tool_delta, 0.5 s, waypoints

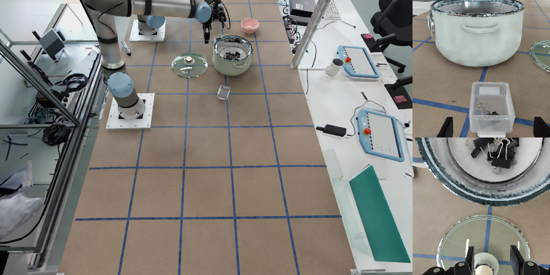R -4 821 1118, 0 100 0, 10 0 -99, 44. L 75 948 1408, 19 45 -87, -98 0 -21, 88. Camera 1015, 0 88 48, 100 0 0

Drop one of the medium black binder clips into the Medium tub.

R500500500 L487501570500500500499
